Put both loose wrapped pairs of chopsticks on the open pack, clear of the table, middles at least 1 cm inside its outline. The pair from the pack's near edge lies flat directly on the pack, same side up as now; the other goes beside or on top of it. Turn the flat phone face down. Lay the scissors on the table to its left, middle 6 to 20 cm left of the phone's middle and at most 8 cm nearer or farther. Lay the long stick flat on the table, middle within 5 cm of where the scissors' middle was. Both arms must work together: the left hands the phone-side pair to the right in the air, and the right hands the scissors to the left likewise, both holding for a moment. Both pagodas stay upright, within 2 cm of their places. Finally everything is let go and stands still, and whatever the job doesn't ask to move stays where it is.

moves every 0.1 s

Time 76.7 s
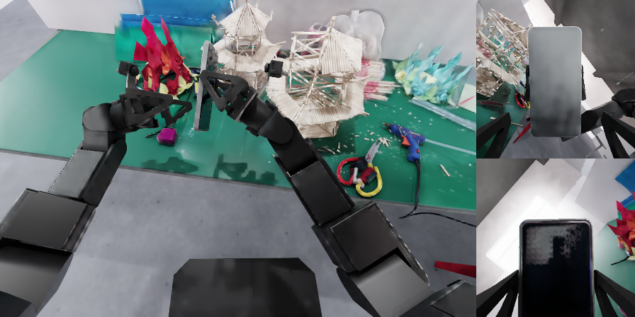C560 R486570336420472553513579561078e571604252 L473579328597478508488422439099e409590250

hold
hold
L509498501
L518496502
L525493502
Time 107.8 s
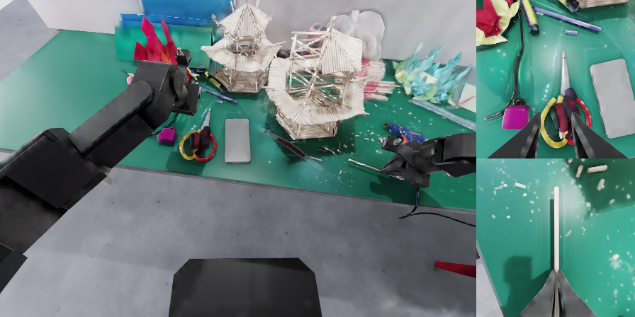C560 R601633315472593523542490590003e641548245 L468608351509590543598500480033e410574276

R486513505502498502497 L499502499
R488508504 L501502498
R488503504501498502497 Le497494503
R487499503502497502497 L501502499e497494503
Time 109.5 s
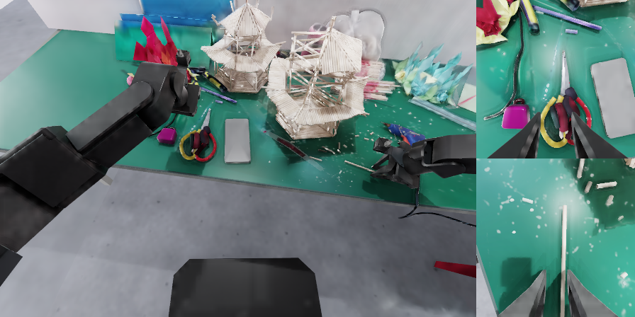C560 R596633315469592523540490591023e641549245 L468608351509590543598500480033e409572277

R512457489
R518455481 Le495491505
R517463472 Le495489505
R512475472 L497498502
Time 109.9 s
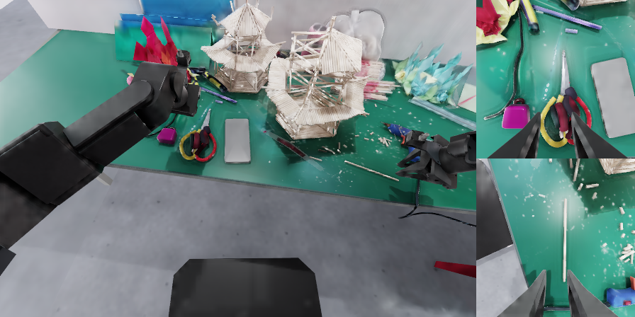C560 R601619309470592525541489591023e646536238 L468608351509590542598500480033e408570278

R508480481
R502489491 L501502499
R500496495 L501502499
R501499498
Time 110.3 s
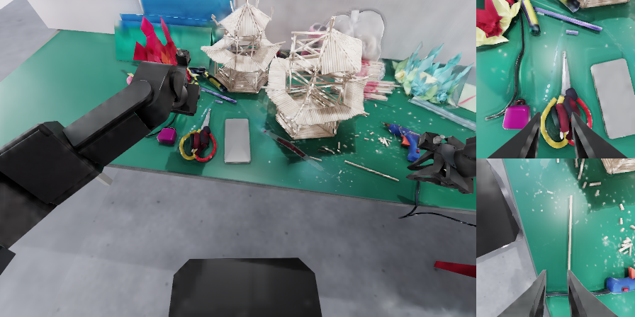C560 R603614305470592525540489591023e648530235 L468608351509590543598500480033e408570278

R502498498
R502498498
R502499498e500502496
R503499499e500502497
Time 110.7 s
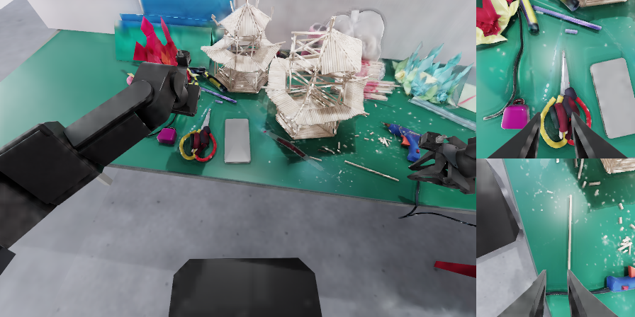C560 R603614304470592525540489591023e648530235 L468608351509590543598500480033e408570278

R501500500
hold
hold
hold
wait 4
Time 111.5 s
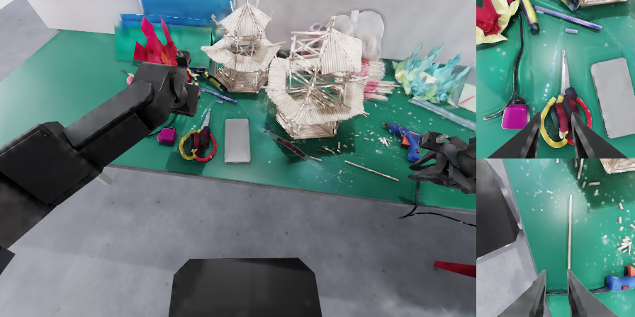C560 R604614304470592525540489591023e648530234 L468608351509590543598500480033e408570278

hold
hold
hold
hold
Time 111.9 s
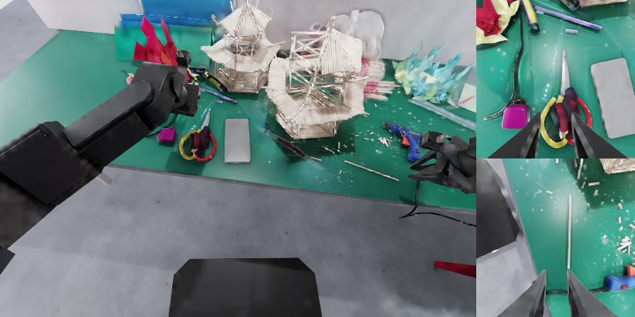C560 R604613304470592525540489591023e648530234 L468608351509590543598500480033e408570279

hold
hold
hold
hold
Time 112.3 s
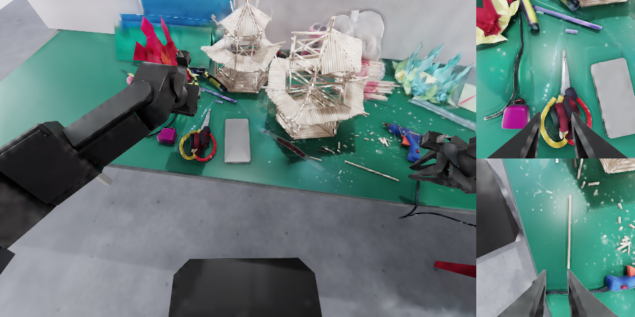C560 R604613304470592525540489591023e648530234 L468608351509590543598500480033e408570279

done
